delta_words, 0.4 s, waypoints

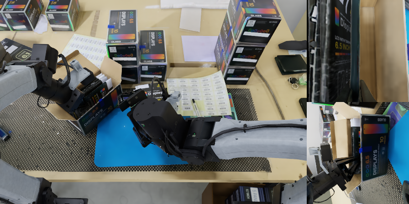R -56 546 351, -55 46 70, 36 88 -30, 97. L -219 645 444, 37 88 28, 76 -12 -64, 8. Camera 731, 1 82 57, 100 -1 0

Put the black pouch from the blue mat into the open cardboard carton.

R up 1 tipaway 0 open 1 L right 1 up 1 tipright 1 open 13
